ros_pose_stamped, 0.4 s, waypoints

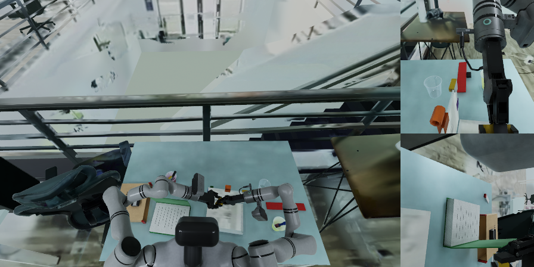R 258 -116 256, 0 86 -51, -1 51 86, 13. L 260 -107 261, 0 -79 -61, -100 0 0, 36. Camera -72 -48 1233, 62 4 -78, 2 -100 -3
right_pose: {position: {x: 0.2577, y: -0.1159, z: 0.2563}, orientation: {x: -0.003, y: 0.869, z: 0.495, w: 0.001}}
right_gripper: {position: 0.0133}
left_pose: {position: {x: 0.2605, y: -0.1068, z: 0.2609}, orientation: {x: 0.633, y: -0.635, z: 0.315, w: 0.312}}
left_gripper: {position: 0.0356}

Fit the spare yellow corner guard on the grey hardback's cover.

right_pose: {position: {x: 0.2585, y: -0.1159, z: 0.2572}, orientation: {x: -0.003, y: 0.869, z: 0.495, w: 0.001}}
right_gripper: {position: 0.0000}
left_pose: {position: {x: 0.2607, y: -0.1069, z: 0.2603}, orientation: {x: 0.633, y: -0.635, z: 0.315, w: 0.312}}
left_gripper: {position: 0.0503}
